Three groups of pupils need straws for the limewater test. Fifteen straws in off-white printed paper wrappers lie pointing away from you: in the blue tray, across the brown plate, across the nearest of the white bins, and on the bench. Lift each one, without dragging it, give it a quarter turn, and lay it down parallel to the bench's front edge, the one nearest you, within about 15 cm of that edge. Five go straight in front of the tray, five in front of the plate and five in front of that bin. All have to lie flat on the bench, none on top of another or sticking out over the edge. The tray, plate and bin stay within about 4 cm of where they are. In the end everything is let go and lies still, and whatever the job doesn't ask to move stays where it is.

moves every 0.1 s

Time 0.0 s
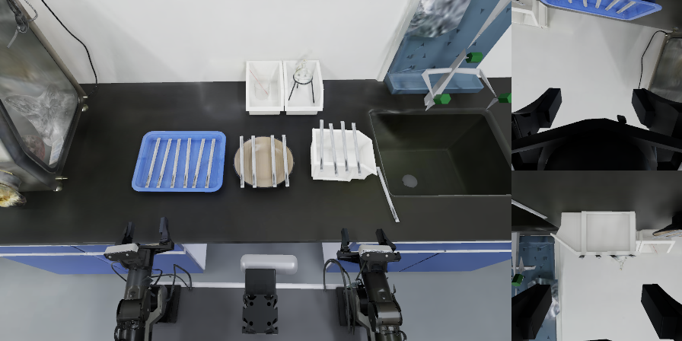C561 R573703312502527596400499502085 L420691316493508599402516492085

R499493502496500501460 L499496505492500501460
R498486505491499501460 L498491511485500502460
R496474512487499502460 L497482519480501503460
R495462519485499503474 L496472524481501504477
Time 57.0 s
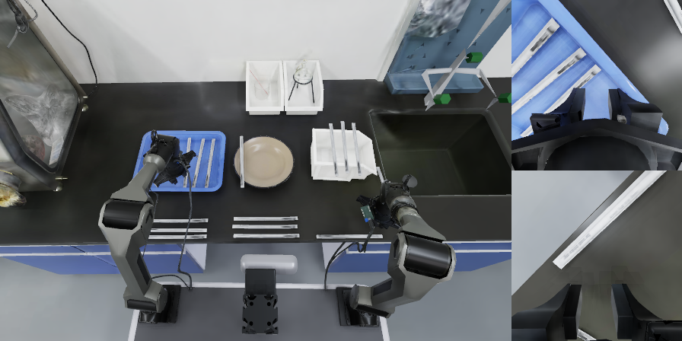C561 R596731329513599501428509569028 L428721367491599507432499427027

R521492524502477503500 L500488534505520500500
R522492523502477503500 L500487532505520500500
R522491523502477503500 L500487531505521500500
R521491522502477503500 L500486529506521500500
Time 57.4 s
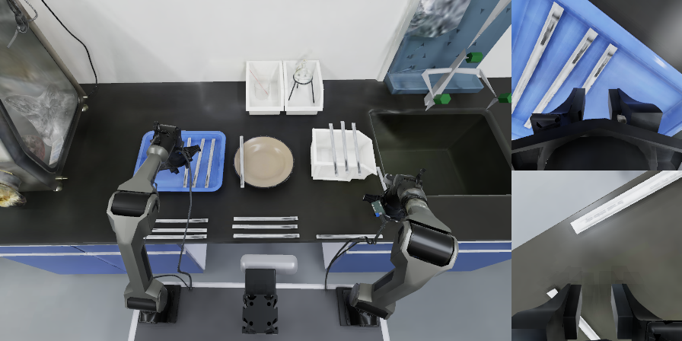C561 R604731335508600500410507544028 L429722378493599509415498448027

R520490521502477503500 L500485528506520500500
R519490520502478503500 L500484527506520500500
R517490519502479503500 L499484525507519499500
R511490516504485502500 L499484518507513499500
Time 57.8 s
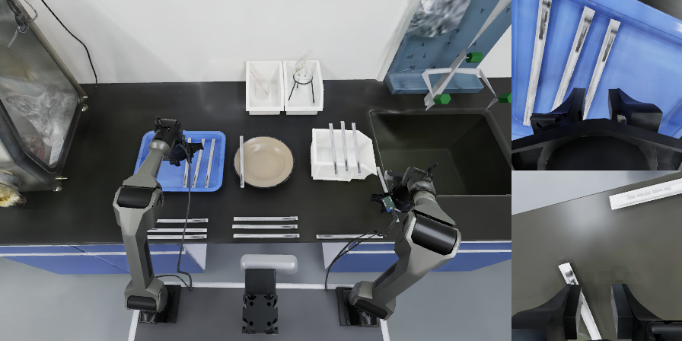C561 R610731338504600498402505519028 L430723384495599510405498469027

R509489515504487502500 L499483517507512499500
R509488514504488502500 L499482517508511499500
R509488514504488502500 L499481517508511499500
R507488513505491501500 L499481514508508498500
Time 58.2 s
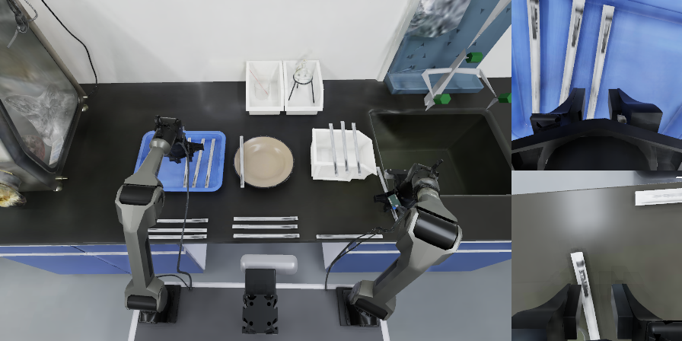C561 R612731340503600497400503505028 L430724387496599511402498482027

R506488513505491501500 L499481514508508498500
R507488513504490501500 L499482514507509498500
R508488513504488502500 L499483515507511499500
R506488512505491502500 L499482513507508499500
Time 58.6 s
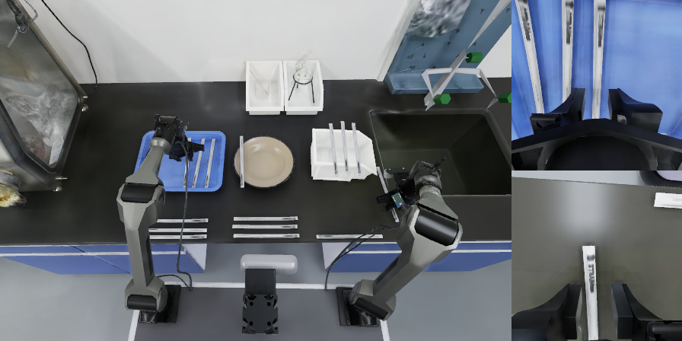C561 R614731341502600495400501492028 L430725389498599511400498493027

R504488511505495501500 L499480511507504498500
R502487510506499501500 L499479509507501498500
R501487509506501501500 L499478509508499498500
R500487509506501501500 L499478508508499498500
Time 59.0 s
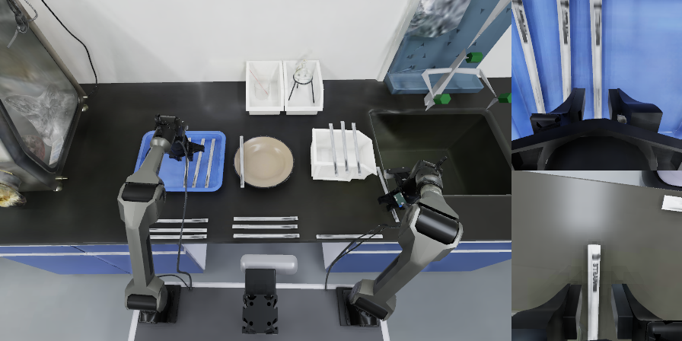C561 R615731341501600495401500487028 L430725390498599511400498498027

R501487509506501500500 L499478508508499498500
R501488508505501500500 L499480507507499498500
R501490505504501500500 L500485506505499498500
R501493503 L500492505504499499500
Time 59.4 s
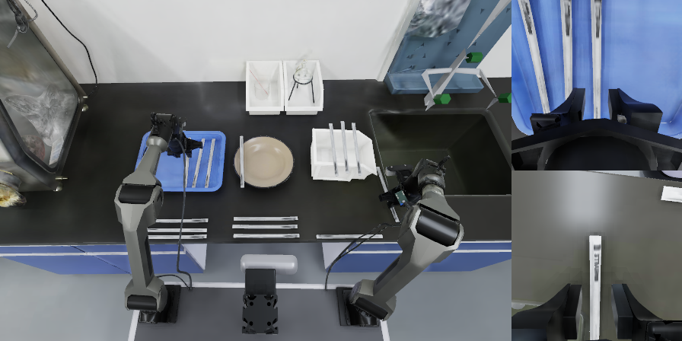C561 R615729343500600499401500488028 L430721391500599515400500497027

R500497502 L500497503
R500499501 L501498502
hold
hold
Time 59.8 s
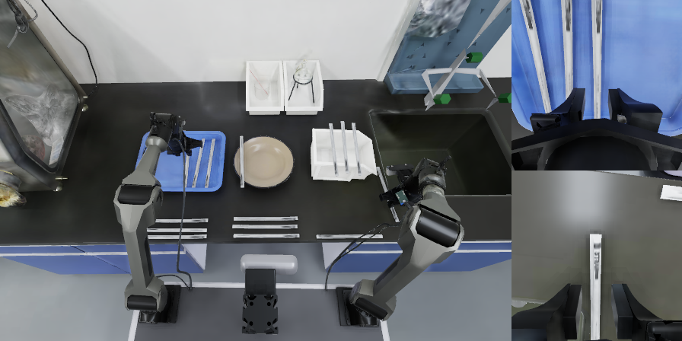C561 R615728343500600500401500488028 L430720391500598517400500497027

hold
hold
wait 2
R500507500 L499511500498500500500
R500514500 L499522500496500500500
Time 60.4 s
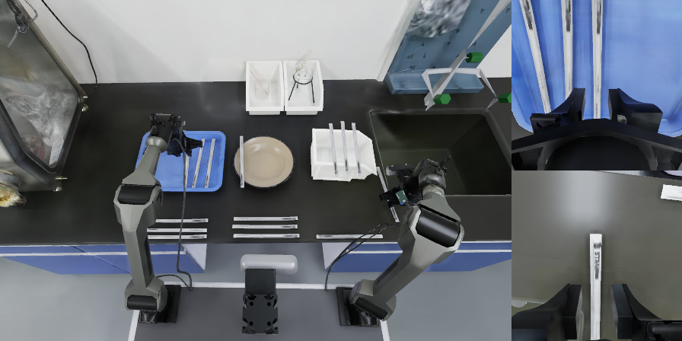C561 R616729343500600500401500488028 L430721391500599517400501497027

R500519500 L500530500494501500500
R500524500 L500535500494501500500
R500526499 L500533500494501500500
R500525499 L500529501495501500500
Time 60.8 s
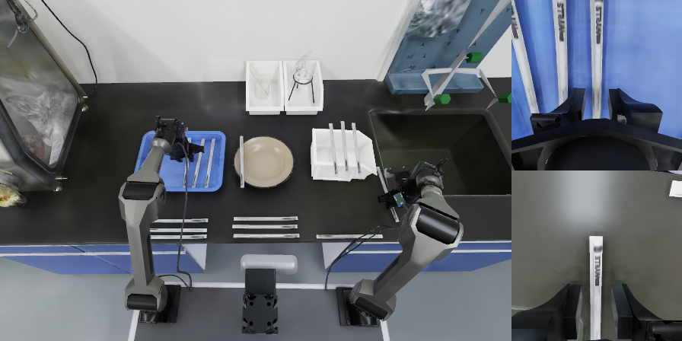C561 R616733344500600500401500488028 L430731391500599511400500496027

R500524499 L501524501496501500500
R500523499 L501520501
R499520498499500500472 L501514501499501500473
R499517498499500500472 L500511501499501500473
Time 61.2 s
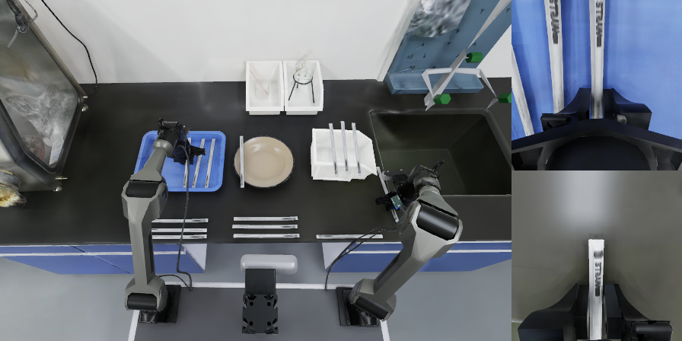C561 R616738344500600500401500488009 L430735392500600510400500496010

R499513498499500500488 L500511499498501501487
R499513498499500500495 L500510497498501501494
R499513497 L499510497498501501494
R499513497 L499511497498501501494
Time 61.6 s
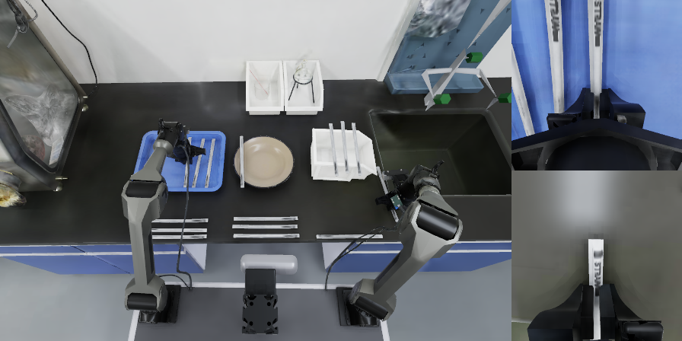C561 R616738344500600500401500488005 L430735392500599510400500496006

R499500497 L499495496499501501495
R499487497 L499479496500501500495
R499477497 L499465496503501500495
R500468498 L499454496506501500495
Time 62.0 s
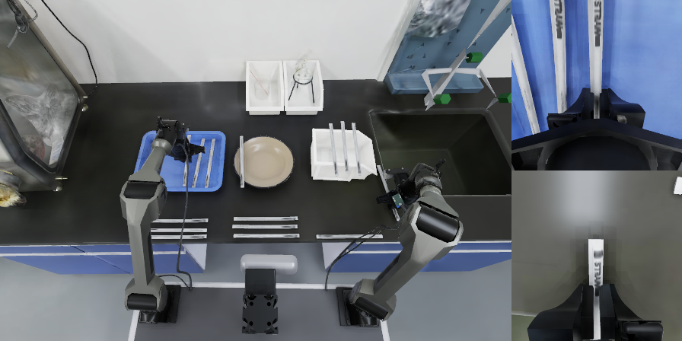C561 R615733344500600500401500488005 L430730392500599513400501496005

R500477498 L499464497504501500495
R499489498 L499481496
R499499498 L500494496
L499496497
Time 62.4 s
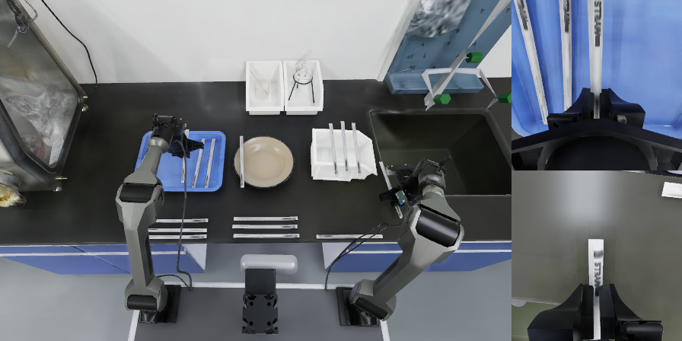C561 R615729344500600500401500488005 L430724392500599516400501496005

L500496498
L500496498
L500496499
L500497499
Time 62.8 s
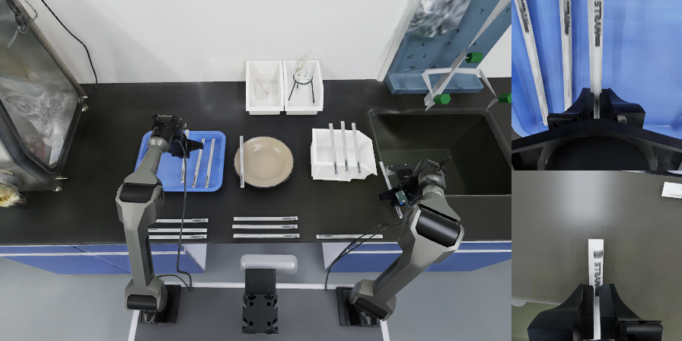C561 R615729344500600500401500488005 L430724391500599515400501497005

L500498500
hold
hold
R500490499503500498496 L499499491500493500495
R500480499506500497496 L498499483500487500495
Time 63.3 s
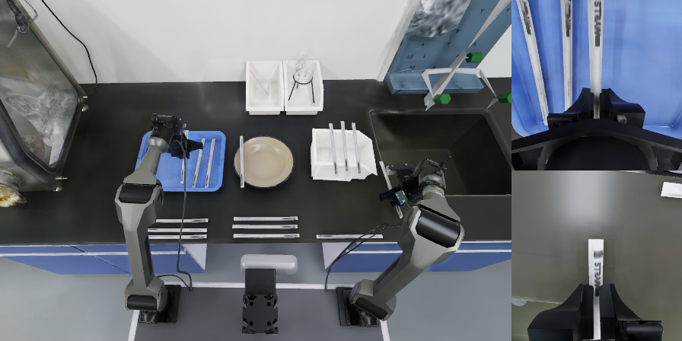C561 R615727344501600502401501489005 L430723389500599514400501494005

R500468499507499496496 L497501478500482499495
R500462500506498496496 L497503479500482499495
R500470499504498497496 L499504486500486500495
R500467500503492497496 L499504486500486500495
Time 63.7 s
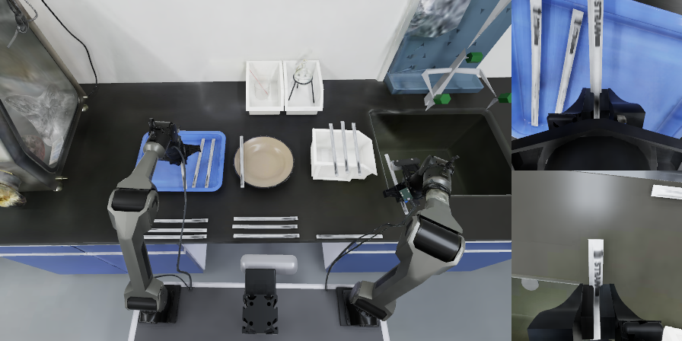C561 R615717343504600508401505488005 L429721383498599513403502476005

R500462500504487496496 L499505483500485500495
R500467501503487496496 L500505485500488500495
R493468496504485496496 L501506484500487500495
R486469492504483495496 L501506482500486500495
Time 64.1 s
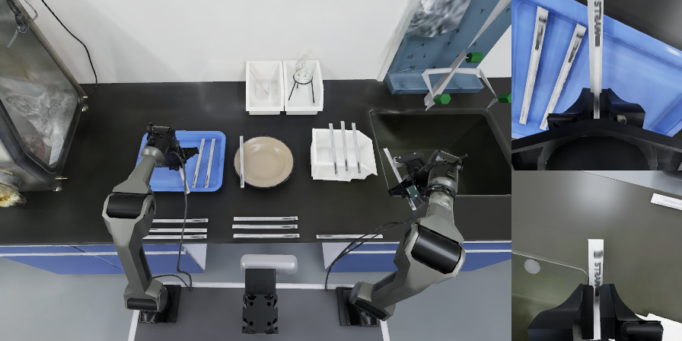C561 R614705342507599512404510475004 L428721377497599513408502461005

R488476493503485496496 L501507485499488500495
R480485488502485497496 L500507484499488500495
R474491483501484497496 L500508482499486500495
R477495486502486497496 L500509485499488500495
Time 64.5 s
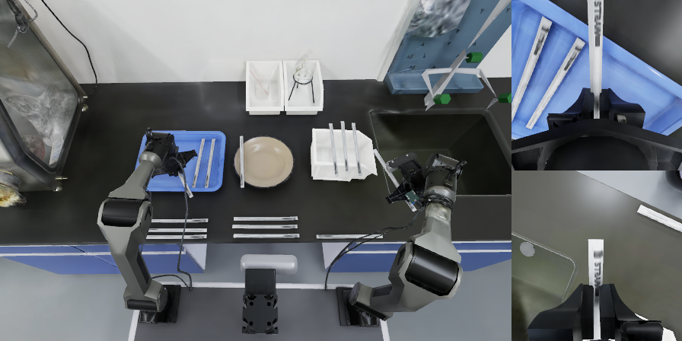C561 R607698337508598516410514459004 L427720371495599512415503448005

R475500485500485498496 L500509484498487500495
R472506482499484499496 L500510481498486500495
R476508486498486499496 L500510483498488501495
R476516487497485500496 L499510482498487501495
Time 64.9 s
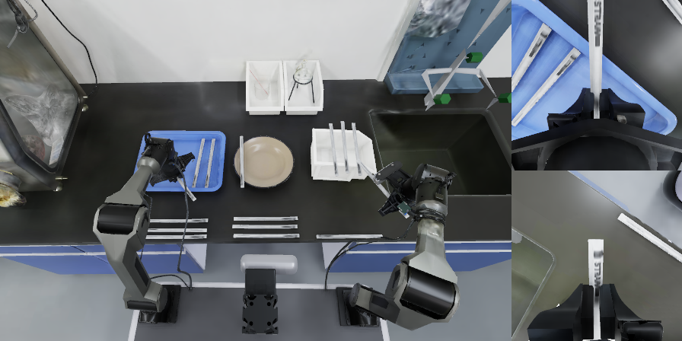C561 R598698331507598516418515445004 L427720366494599511423503436005

R475523486495483500496 L499511480498486500495
R482522490496486500496 L499511483498489500495
R487528496496485500496 L499512481497487500495
R490534500496482499496 L499513479497485501495
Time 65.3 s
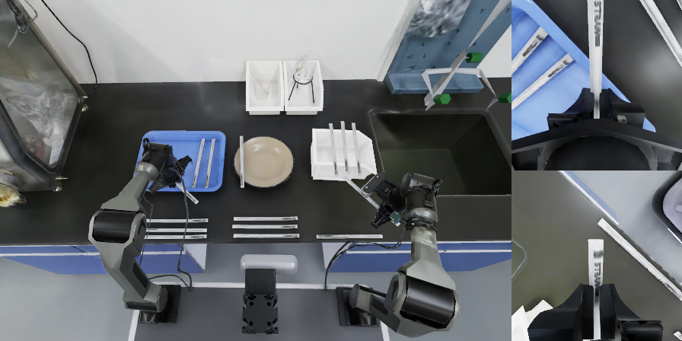C561 R592702326504599512426511434004 L426719361494599511432504427005

R494540502495480499496 L498514474497482500495
R497543503494478500496 L498515473496481500495
R500543504493478500496 L498517473496481500495
R500542504493477500496 L498519473496481500495
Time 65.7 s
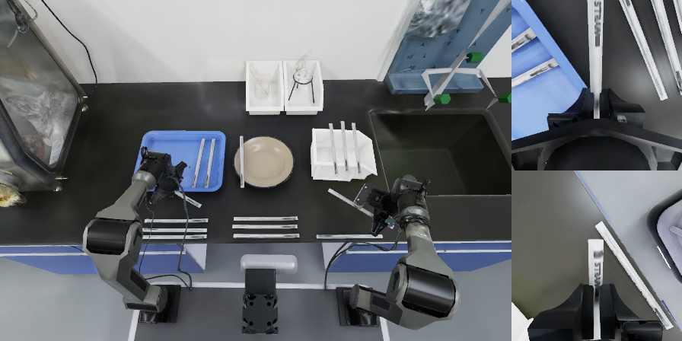C561 R591713325503600508443508418004 L426720353493599508449504414005

R500539504493478501496 L498521473496481501495
R500537503493478501496 L498523473495481501495
R499535502494478501496 L498526476495481500495
R499534500496477501496 L498529478495481500495
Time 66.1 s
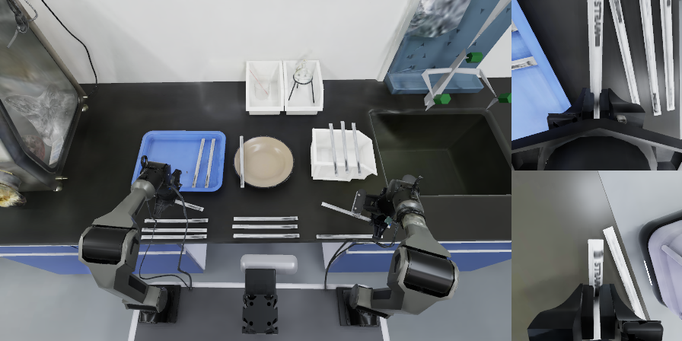C561 R591722326501600502464503407004 L425723345492599506469503405005

R499532499497477501496 L498530482495481500495
R499529499497478501496 L499530485495482500495
R498523499498485501496 L499525489495487501495
R498521499498487501496 L498526490494489501495
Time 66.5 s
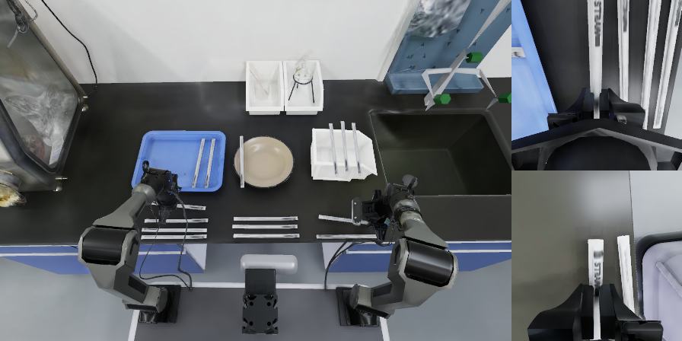C561 R592729327501600503488503401004 L425727342492600506490505401005

R498520498498489501496 L499527491493490501495
R498520498498488501496 L499528490493490501495
R498517497498491501496 L498525490493493501495
R497517497497495501496 L498524490493496501495
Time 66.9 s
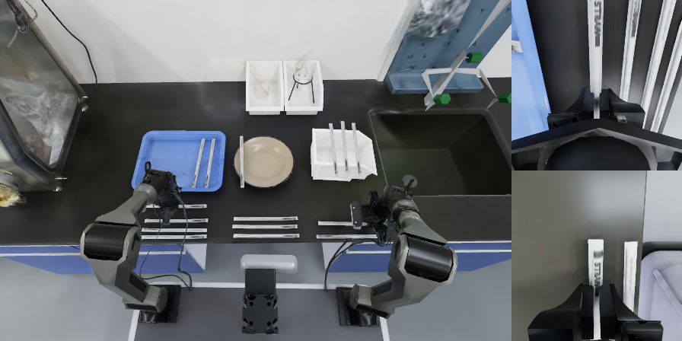C561 R592732327501600503499503400004 L425730342493600505500505400005

R497517497497498501496 L498525490493499501495
R498518497497499501496 L498526490493499501495
R498516497 L498524490493499501495
R498514496 L498521490493499501495
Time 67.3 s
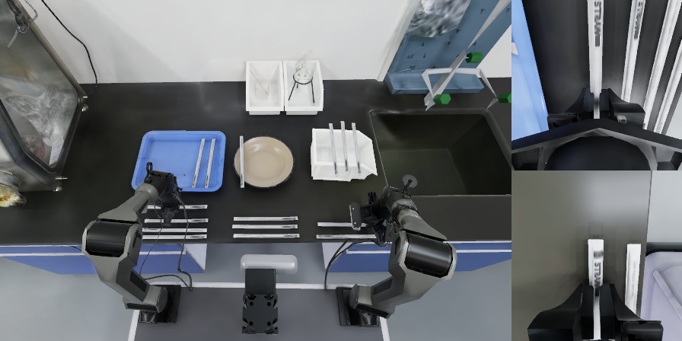C561 R592734328501600502499502400004 L425732343493600505500505400005

R498511496 L498519489493499502495
R498510496 L498518489493499502495
R498510496 L498518489493500501495
R498510496 L499514491495500501495
